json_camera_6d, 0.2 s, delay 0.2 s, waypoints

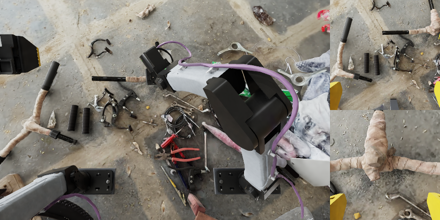R -8 -145 696, -5 -26 96, 100 -6 3, 82. L -314 -105 332, 0 -19 98, 100 0 0, 93. Camera 799, 0 -26 -97
{"right": {"position": [-0.008, -0.145, 0.696], "rotation": [-0.052, -0.963, -0.264, 0.997, -0.064, 0.034], "gripper": 0.082}, "left": {"position": [-0.314, -0.105, 0.332], "rotation": [-0.005, -0.981, -0.195, 1.000, -0.005, -0.001], "gripper": 0.093}}

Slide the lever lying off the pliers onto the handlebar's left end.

{"right": {"position": [-0.024, -0.152, 0.714], "rotation": [-0.031, -0.957, -0.289, 0.999, -0.038, 0.017], "gripper": 0.082}, "left": {"position": [-0.314, -0.105, 0.332], "rotation": [-0.005, -0.981, -0.195, 1.000, -0.005, -0.001], "gripper": 0.093}}
